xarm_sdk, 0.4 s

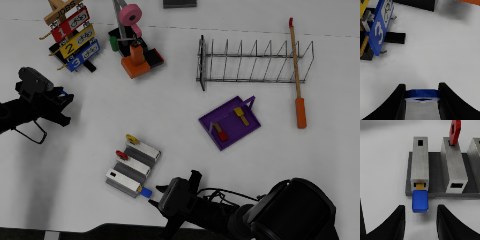R 199 11 56, 32 77 -55, 92 -39 0, 30. L 436 270 71, 65 -44 -61, -55 -83 1, 30. Camera 4 -54 954, 40 3 -92, 7 -100 0
right.set_servo_cartesian([199.1, 11.2, 55.7, -180.0, -56.8, 67.2])
right.set_gripper_position(252)
left.set_servo_cartesian([435.9, 269.9, 70.6, 179.3, -52.1, -33.1])
left.set_gripper_position(252)

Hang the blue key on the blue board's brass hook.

right.set_servo_cartesian([199.0, 10.9, 55.6, -180.2, -56.7, 67.3])
right.set_gripper_position(259)
left.set_servo_cartesian([464.3, 313.2, 73.5, 179.0, -52.0, -33.9])
left.set_gripper_position(0)
